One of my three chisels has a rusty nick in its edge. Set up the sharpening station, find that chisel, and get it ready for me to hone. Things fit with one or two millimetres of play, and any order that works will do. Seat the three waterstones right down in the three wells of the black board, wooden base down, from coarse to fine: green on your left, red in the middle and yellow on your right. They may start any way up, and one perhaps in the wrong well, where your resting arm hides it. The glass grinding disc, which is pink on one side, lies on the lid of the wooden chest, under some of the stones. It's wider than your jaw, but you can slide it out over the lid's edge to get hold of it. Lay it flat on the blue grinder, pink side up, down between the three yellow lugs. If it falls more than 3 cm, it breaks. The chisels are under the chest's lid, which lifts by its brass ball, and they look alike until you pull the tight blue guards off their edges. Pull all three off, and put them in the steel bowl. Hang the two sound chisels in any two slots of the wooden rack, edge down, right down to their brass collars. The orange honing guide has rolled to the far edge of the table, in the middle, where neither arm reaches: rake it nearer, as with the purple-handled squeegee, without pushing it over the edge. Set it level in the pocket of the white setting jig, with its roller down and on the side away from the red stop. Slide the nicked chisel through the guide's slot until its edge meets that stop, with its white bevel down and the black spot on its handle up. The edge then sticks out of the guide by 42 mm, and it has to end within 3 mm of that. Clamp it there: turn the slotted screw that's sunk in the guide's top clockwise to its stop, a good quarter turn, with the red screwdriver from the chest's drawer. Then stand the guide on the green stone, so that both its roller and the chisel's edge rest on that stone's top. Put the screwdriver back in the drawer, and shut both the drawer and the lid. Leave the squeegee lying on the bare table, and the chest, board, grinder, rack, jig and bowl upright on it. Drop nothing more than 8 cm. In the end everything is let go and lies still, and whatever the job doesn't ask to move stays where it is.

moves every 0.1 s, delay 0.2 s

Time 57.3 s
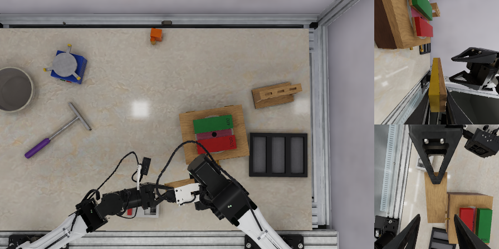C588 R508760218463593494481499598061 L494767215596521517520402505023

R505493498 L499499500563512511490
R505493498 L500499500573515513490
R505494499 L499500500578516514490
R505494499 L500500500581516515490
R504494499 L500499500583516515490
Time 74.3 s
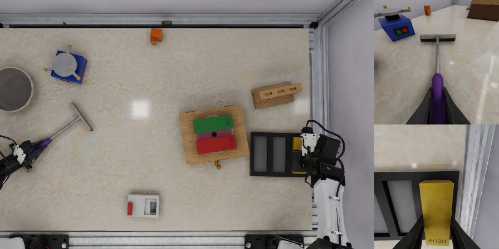C588 R600805239502598518600498498044 L381809250570547554561500421020

R498504496499499501514 L501462500
R498480501 L507449508503498501490
R499459505502498500500 L515445512503497500490
R492454507502494499500 L524449514501496499490
R486456507503489499500 L526452516500495498490
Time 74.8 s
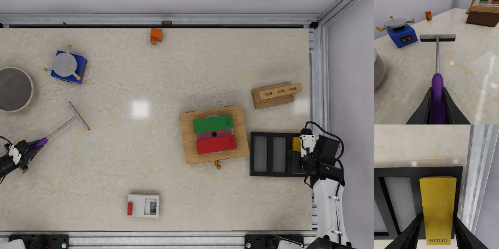C588 R599804238501599514600499498057 L382798251569547555562501421020

R481470502501486500500 L520460517500493498490
R474481499499482500500 L520462521501492498490
R471485501499479500500 L521460524503491499490
R472485504501479500500 L520460526505492500490
R471482507502478500500 L522457529507491500490
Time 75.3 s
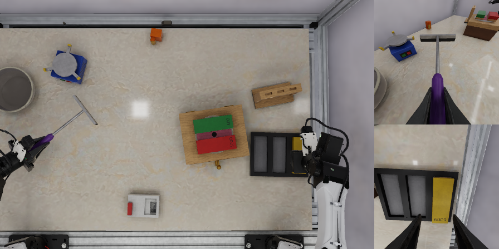C588 R595794239500599514600499509057 L393786254569548555564495423020

R470481508503477500500 L522456532508490500490
R471482508503478500500 L521460530509490500490
R470483507503477501500 L524460532510490499490
R469483506502477501500 L525459535511489499490
R471484506502478502500 L523460534511489499490
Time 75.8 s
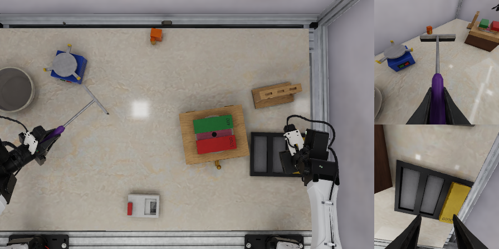C588 R586791241498599513595498531057 L404779260566549558568494427020

R469484506502478502500 L526461537512488498490
R469486505501477502500 L527467538511487498490
R470488504501478502500 L526472537509488498490
R468488505501477502500 L529473539510488498490
R468489504500477502500 L529470541511487497490
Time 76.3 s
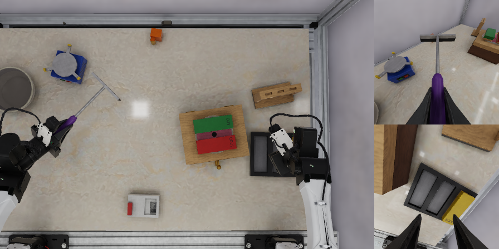C588 R577786243495599514586497552057 L417774267561548563573496432020

R469490504500478502500 L527470539512487497490
R468490504500478502500 L530471538512487496490
R468490503500477502500 L530471539513486496490
R469490503500478502500 L528471538513487496490
R468490503500477502500 L530472539513487495490
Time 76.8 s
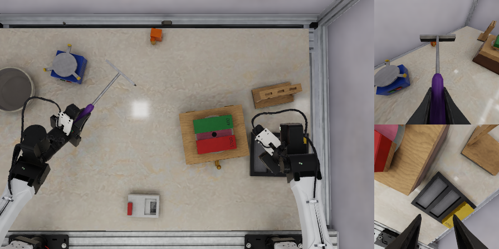C588 R568784244492599512572497569057 L429773276555548568579497438020

R468489502499477502500 L530472539513487495490
R469490502499478502500 L528472538513487494490
R468490501499477503500 L531474537513487494490
R467490500499477503500 L532476537513487494490
R469490500499478503500 L529475535513487494490
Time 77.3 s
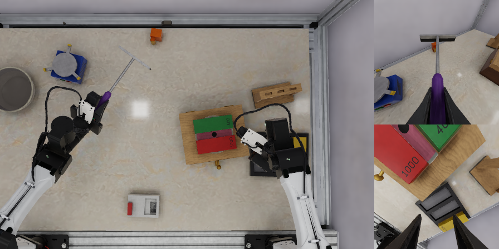C588 R559780246490599509555498584057 L442775285549546574583499445020

R467490500500477503500 L530479535513488493490
R467490500499476503500 L529482534513487493490
R469491499499478503500 L526480533513488493490
R468490500499477503500 L527485532513488493490
R467490498499477503500 L527487531513488493490
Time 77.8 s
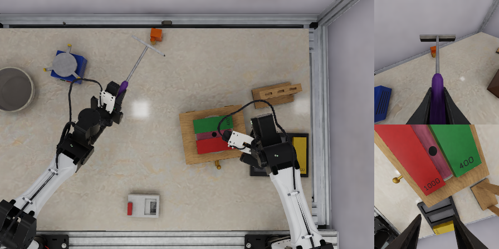C588 R549777247487599507534498594057 L455780295543544579588501452020

R469490498499478503500 L525485530513489492490
R468490497499477503500 L525490529513489492490
R469491496498478503500 L524491527512489492490
R470491497498478503500 L523489527513489492490
R476493495498483503500 L516482521512491492490
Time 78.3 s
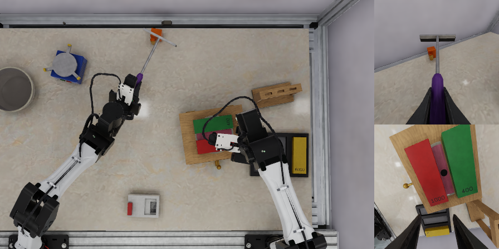C588 R541774249486599504513498599057 L465789302537543582591502458020

R479494494498485502500 L513480518512492492490
R482494493498486502500 L510477518512492492490
R481494495499487503500 L512475520512492492490
R481495495499488503500 L512477517512493492490
R483496495498489503500 L511478514511493493490
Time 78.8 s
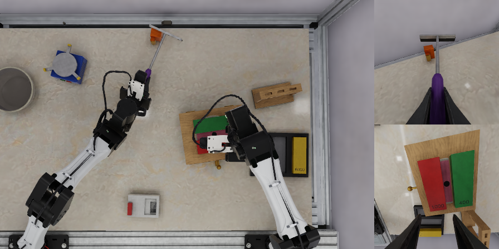C588 R535773250485599501498499600057 L470795306534540585593502462020

R484496495499490503500 L509478512510494493490
R484496495499490503500 L508476513510494493490
R485496494498491503500 L508475512510494493490
R484496495498491503500 L508476512510494493490
R485496495499492503500 L507476510510494493490
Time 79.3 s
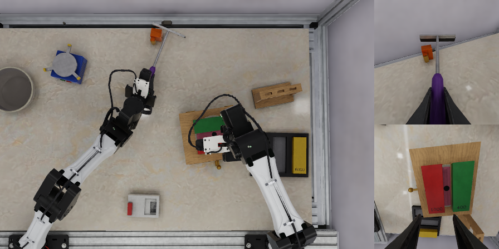C588 R533772249485599500491499600057 L473798309532539586593502464020

R487498494498493502500 L505476508509495494490
R489498493499494502500 L503474508509495494490
R490497494499495502500 L503471508509495494490
R491498495499495503500 L503470509509495493490
R491498495499495503500 L503471508509495494490
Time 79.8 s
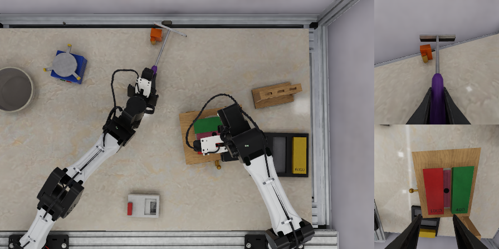C588 R532772250485599499489499599057 L474799309531539587594502465020

R491498495499496502500 L503474507508496494490
R493498497499497502500 L502481505507497495490
R496499499 L501487503505499496490
L500492502503500498490
L500497501
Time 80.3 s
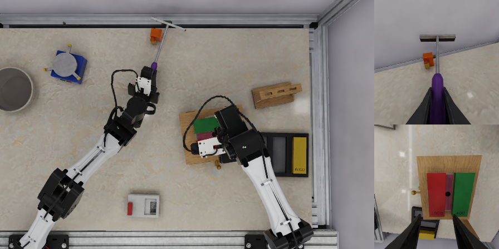C588 R529771248483598498484500599057 L475793311529531590595500469020

hold
R502500501 L499502500
R502500501 L499502499
L499502499
L499502499
L499502499
L499502499
L499502499
L499502499
L499502499
L499502499
L499502499
L499502499
hold
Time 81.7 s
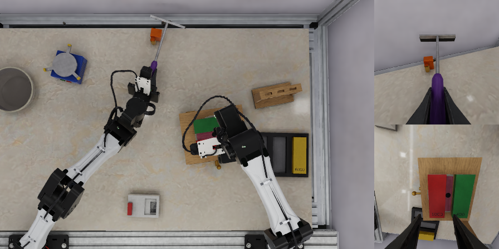C588 R529771248482598497483500599057 L475792311530529591595499469020

hold
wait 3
R498511500
R497520500
R496527500500501500500
R497520503
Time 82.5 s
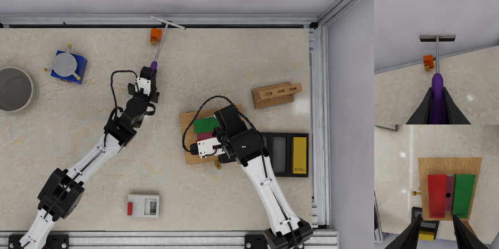C588 R529773247483598495483502599057 L475793311530530591595500469020

R495514506504501501500
R494511506504501501500 L500498500
R494513503503501501500 L500498500
R494512502503501501500 L501498500
R494511502503501501500 L500497500
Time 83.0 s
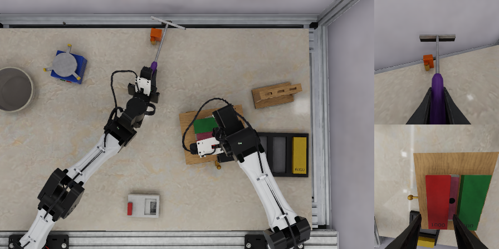C588 R529780248484598495484503599057 L475793311530530591595500469020

R494510502503501501500 L500498501
R494509502503501501500 L500498501
R494508501503501501500 L500498500
R494505500 L501497500
R495503500 L500498500
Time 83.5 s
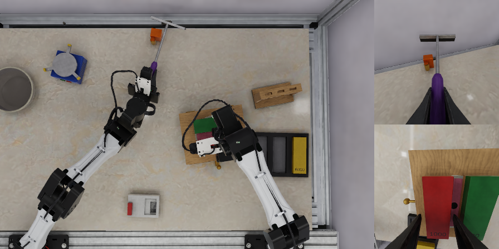C588 R529784248484598495484503599057 L475793311530530591595500469020

R495500500 L500497501
R496500500 L500498501
R496499500 L500498500
R496499499 L501497500
R497499499 L500498501
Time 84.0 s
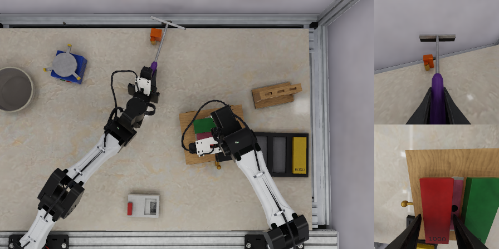C588 R528785248483598495484502599057 L475793311530530591595500469020

R498498500 L500498501
R500495501 L500498501
R501494502 L501498500
R501495501 L501498500
R501497501 L500498501
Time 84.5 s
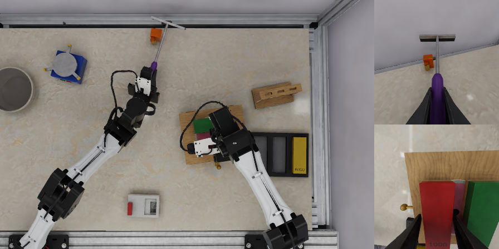C588 R527786248483598496485501599057 L475793311530530591595500469020

L500498501
L500498501
L501498500
L500498500
L500498500
L500498501
L500498500
hold
L500498500
hold
L500498501
L501498500
L501498500
hold
L500498501
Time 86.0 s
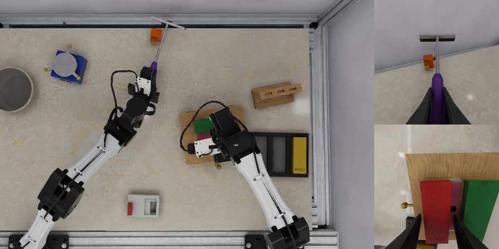C588 R527784248482598498485499599057 L475793311530530591595500469020

R500502500 L500498501
R500502500499500500460
R500502500499500500460
R500502500499500500460
R500502499499500500460
R501501499500500500460
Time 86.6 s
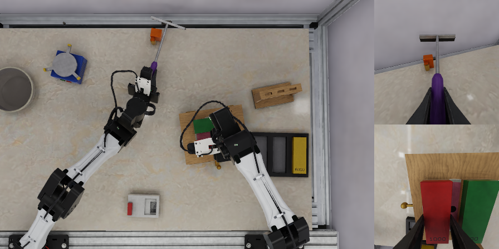C588 R527784248483598498485500599044 L475793311530530591595500469020

R500501499500500500460
R503483498500502500490
R506464497499505500490
R515458497499513500490
R524459493498520499490
R534473486495526498490
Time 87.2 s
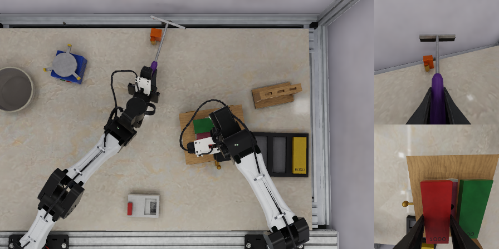C588 R526778250481598500486497599044 L475792311530530591595500469020

R538474485495530498490
R537476486497531499490
R536480485497531499490
R535488485497531499490
R535493486497531499490
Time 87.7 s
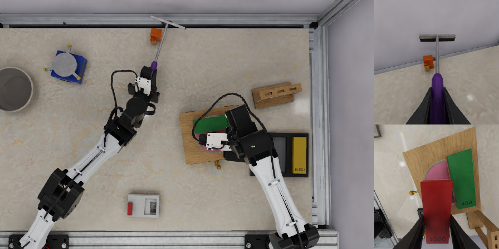C588 R537773248483599500518503598044 L475792311530530591595500469020

R534495488498531500490
R533494491500531500490
R532494494501531500490
R531495495501531500490
R530498496501531500490
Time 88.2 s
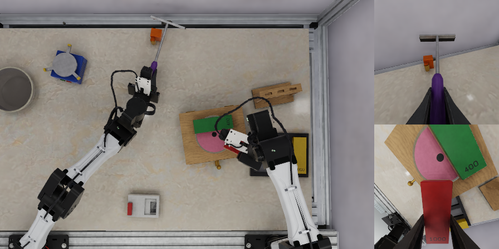C588 R550774244485599497551510586044 L475792311530530591595500469020

R531500496501531500490
R531501495502531500490
R531502496502531499490
R531502496502531499490
R530503497502531499490
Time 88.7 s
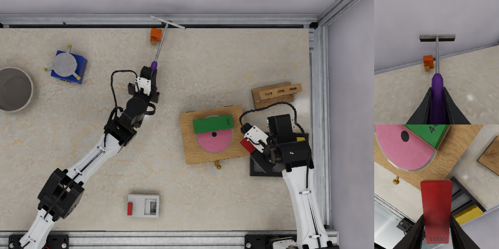C588 R561778242486599498578512562044 L475792311530530591595500469020

R531506497502531499490
R531509497502531499490
R531514497502530499490
R531518498503530499490
R522512500503522499490
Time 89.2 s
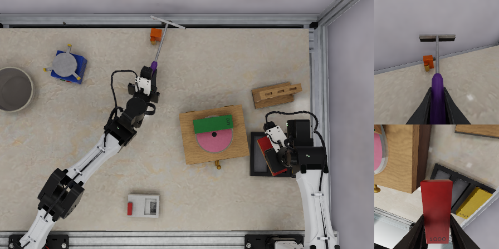C588 R573784240487599500594513530044 L475792311530530591595500469020

R519512502504519498490
R516510504505517498490
R516514501504516498490
R516511500503515499490
R511508502504510499490
